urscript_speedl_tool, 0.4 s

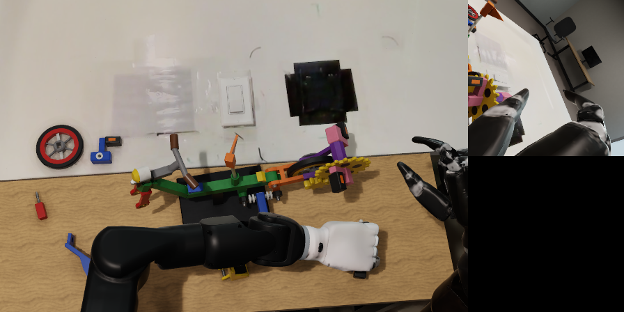R 254 791 303, -75 14 65, 30 -80 52, 39, tips 15 84 171, 14 137 190, 6 91 124, -8 97 116, -31 110 118. L 217 1039 199, 27 95 14, 96 -26 -13, 30, tips -12 95 163, -12 148 170, -3 110 116, 11 112 111, 35 114 109. Camera 1118, 0 94 35, 100 0 0

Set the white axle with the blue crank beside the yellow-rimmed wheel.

speedl(in_tool([0.000, 0.000, 0.000, 0.00, 0.00, 0.00]), a=5) # right
rq_move(137) # right
set_thumb([0.000, 0.000, 0.000]) # right
set_index([0.000, 0.000, 0.000]) # right
set_middle([0.000, 0.000, 0.000]) # right
set_ring([0.000, 0.000, 0.000]) # right
set_little([0.000, 0.000, 0.000]) # right
speedl(in_tool([-0.001, -0.002, 0.005, 0.00, 0.00, 0.00]), a=5) # left
rq_move(155) # left
set_thumb([0.000, 0.000, 0.000]) # left
set_index([0.000, 0.000, 0.000]) # left
set_middle([0.000, 0.000, 0.000]) # left
set_ring([0.000, 0.000, 0.000]) # left
set_little([0.000, 0.000, 0.000]) # left
